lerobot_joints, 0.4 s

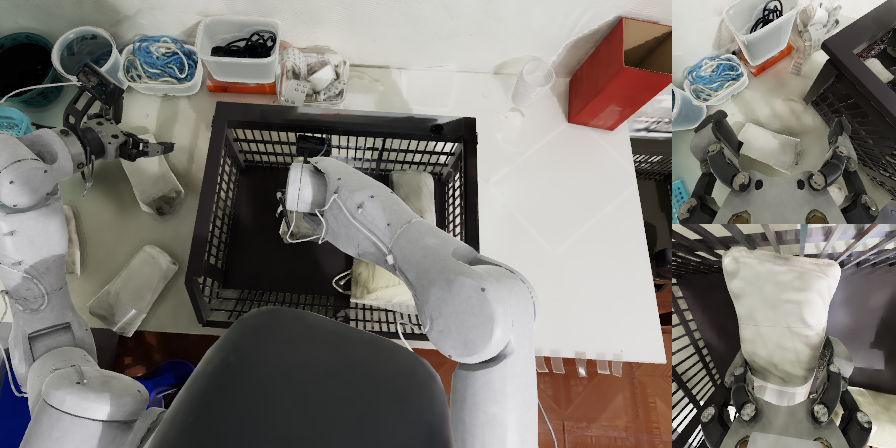R joints -154 106 138 -65 77 38 28, 459 128 54, 25 17 -95, 23 -97 -11, 90. L joints 77 -50 -124 -106 24 -29 -80, 459 447 211, 76 -30 -58, -37 -93 0, 120. Camera 170 -13 923, 28 9 -96, 30 -95 0
{"right_j1.pos": -153.6, "right_j2.pos": 105.8, "right_j3.pos": 137.6, "right_j4.pos": -65.5, "right_j5.pos": 77.4, "right_j6.pos": 37.8, "right_j7.pos": 28.3, "right_grip.pos": 75, "left_j1.pos": 76.9, "left_j2.pos": -50.0, "left_j3.pos": -123.5, "left_j4.pos": -105.7, "left_j5.pos": 24.2, "left_j6.pos": -29.2, "left_j7.pos": -80.3, "left_grip.pos": 100}

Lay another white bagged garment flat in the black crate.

{"right_j1.pos": -155.6, "right_j2.pos": 106.2, "right_j3.pos": 137.6, "right_j4.pos": -64.3, "right_j5.pos": 76.9, "right_j6.pos": 37.5, "right_j7.pos": 27.9, "right_grip.pos": 42, "left_j1.pos": 76.9, "left_j2.pos": -50.0, "left_j3.pos": -123.5, "left_j4.pos": -105.7, "left_j5.pos": 24.2, "left_j6.pos": -29.2, "left_j7.pos": -80.3, "left_grip.pos": 100}
